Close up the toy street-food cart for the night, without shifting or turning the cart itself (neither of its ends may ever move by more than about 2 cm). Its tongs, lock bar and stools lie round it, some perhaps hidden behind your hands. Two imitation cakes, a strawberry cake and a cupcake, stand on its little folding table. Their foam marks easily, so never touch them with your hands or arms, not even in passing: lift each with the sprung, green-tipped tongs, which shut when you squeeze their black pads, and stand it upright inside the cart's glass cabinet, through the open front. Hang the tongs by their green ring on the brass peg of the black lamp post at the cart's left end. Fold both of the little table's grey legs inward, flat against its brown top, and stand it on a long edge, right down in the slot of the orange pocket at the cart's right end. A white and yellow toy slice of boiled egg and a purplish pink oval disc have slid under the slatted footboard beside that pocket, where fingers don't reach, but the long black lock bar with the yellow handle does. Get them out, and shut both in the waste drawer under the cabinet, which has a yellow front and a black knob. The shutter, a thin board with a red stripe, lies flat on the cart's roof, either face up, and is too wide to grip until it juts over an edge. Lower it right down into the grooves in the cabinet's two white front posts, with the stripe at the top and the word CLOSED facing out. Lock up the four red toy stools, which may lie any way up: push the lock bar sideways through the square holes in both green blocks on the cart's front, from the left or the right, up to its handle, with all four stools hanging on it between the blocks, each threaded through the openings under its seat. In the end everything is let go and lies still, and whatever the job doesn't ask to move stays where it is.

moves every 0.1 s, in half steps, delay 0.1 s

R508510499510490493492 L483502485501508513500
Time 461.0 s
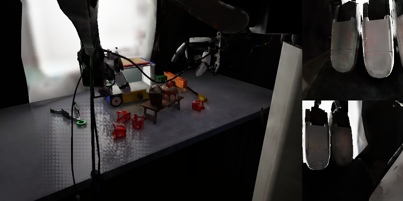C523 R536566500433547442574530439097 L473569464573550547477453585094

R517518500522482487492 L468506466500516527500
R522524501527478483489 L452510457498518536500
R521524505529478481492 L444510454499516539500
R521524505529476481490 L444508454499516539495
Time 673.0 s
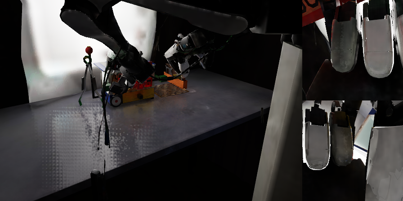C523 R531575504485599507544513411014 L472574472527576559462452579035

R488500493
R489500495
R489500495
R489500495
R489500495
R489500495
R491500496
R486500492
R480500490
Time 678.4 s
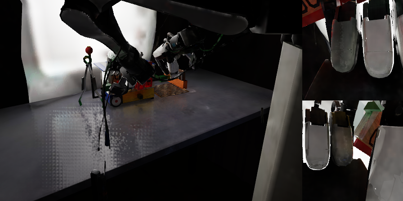C523 R519574497481598505546514413030 L473575471527576559462452579041

R518462506501504498507 L505468489498500499505
R522450501500502500506 L507454480500500500505
R525446496502500501505 L503448472
R545452493500500500505 L504452458
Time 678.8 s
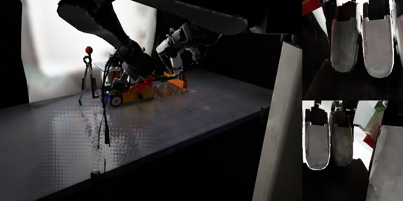C523 R523568498483598506545513412032 L475570469528576558462453580043

R562454491499502502505 L502456447
R552468493499502502505 L496468455
R554468497 L484470451
R555468496 L477472446
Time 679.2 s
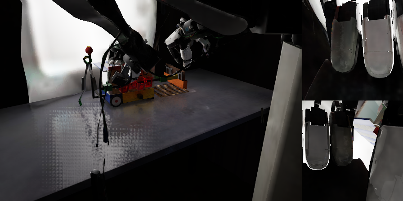C523 R532560496483598506545513412033 L477563462529576559462453579043

R552468493 L473472445
R534482498 L476482462
R514494501 L477486471
R504498501 L481488471
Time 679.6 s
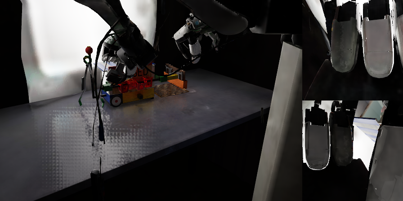C523 R539556495483598506545513412033 L473559454528576559462452579043

L484488471
L482490474
L483490480
L486492482
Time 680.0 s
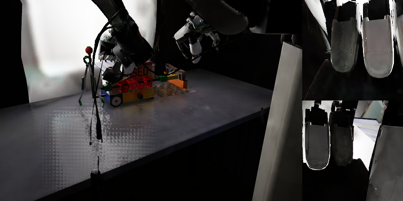C523 R540556495483598506545513411033 L471556450528576559462452579043

L487494483
L490494483
L490494483
L491496488
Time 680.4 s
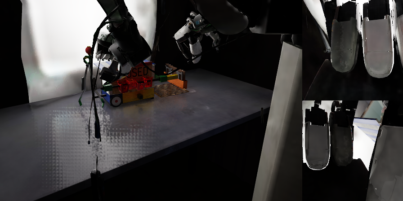C523 R540556495483598506545513412033 L470555448528576559462452579043

L493500492
L498502496
hold
hold
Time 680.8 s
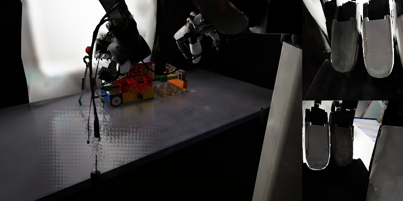C523 R540556495483598506545513412033 L469555447527576559462452579043

hold
hold
hold
hold
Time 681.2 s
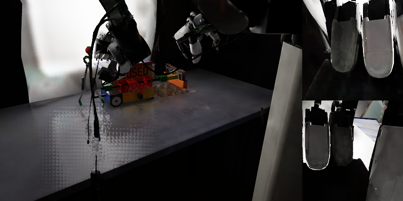C523 R540556495483598506545513412033 L469555447527576559462453579043

hold
hold
hold
hold
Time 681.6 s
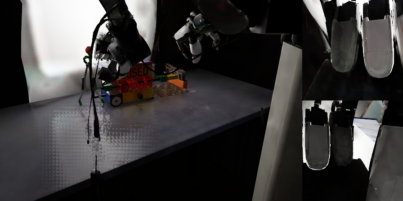C523 R540556495483598506545513412033 L469555447527576559462453579043

hold
hold
hold
hold
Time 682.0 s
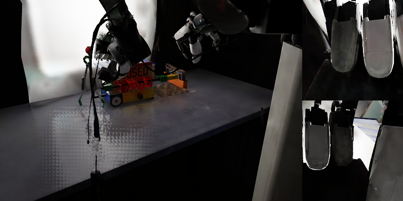C523 R540556495483598506545513412033 L469555447527576559462453579043

done
